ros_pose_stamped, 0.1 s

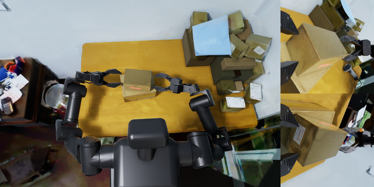R 449 -96 187, 37 81 -45, 86 -12 50, 60. L 483 130 188, 16 -89 -43, -83 11 -55, 60. Camera -11 29 1258, 34 -2 -94, -5 -100 1
right_pose: {position: {x: 0.4487, y: -0.0965, z: 0.1872}, orientation: {x: -0.550, y: -0.650, z: -0.505, w: 0.141}}
right_gripper: {position: 0.0598}
left_pose: {position: {x: 0.4830, y: 0.1297, z: 0.1875}, orientation: {x: 0.441, y: -0.721, z: 0.498, w: 0.193}}
left_gripper: {position: 0.0602}

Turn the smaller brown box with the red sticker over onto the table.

right_pose: {position: {x: 0.4496, y: -0.0785, z: 0.1840}, orientation: {x: -0.549, y: -0.649, z: -0.506, w: 0.144}}
right_gripper: {position: 0.0599}
left_pose: {position: {x: 0.4777, y: 0.1127, z: 0.1824}, orientation: {x: 0.441, y: -0.722, z: 0.496, w: 0.196}}
left_gripper: {position: 0.0601}
